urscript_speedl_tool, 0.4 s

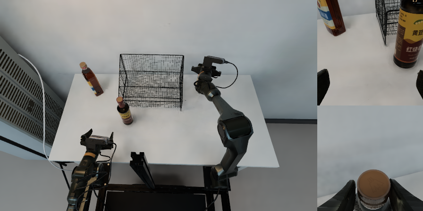R 239 754 655, 26 46 85, 96 -1 -28, 38. L -304 853 318, 9 40 91, 99 9 -14, 100. Camera 982, -2 87 48, 100 2 0

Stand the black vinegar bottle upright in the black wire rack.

speedl(in_tool([0.012, 0.000, -0.004, 0.00, 0.02, 0.00]), a=5) # right
rq_move(208) # right
speedl(in_tool([0.000, 0.000, 0.000, 0.00, 0.00, 0.00]), a=5) # left
rq_move(0) # left
